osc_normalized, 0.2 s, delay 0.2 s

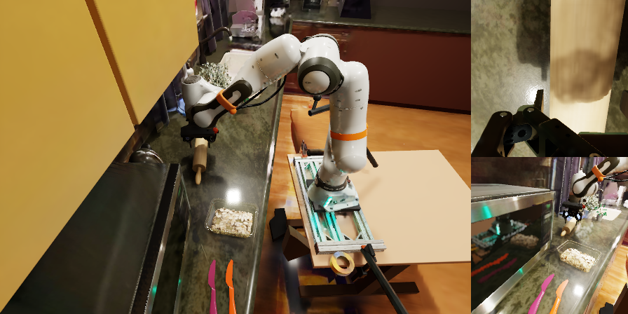R 561 -187 35, 2 0 -100, 100 0 2, 80. Camera 420 647 841, -2 -69 -73, -100 3 0

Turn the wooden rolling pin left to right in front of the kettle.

[-0.031, -0.003, 0.230, 0.000, 0.000, 0.000, -0.80]
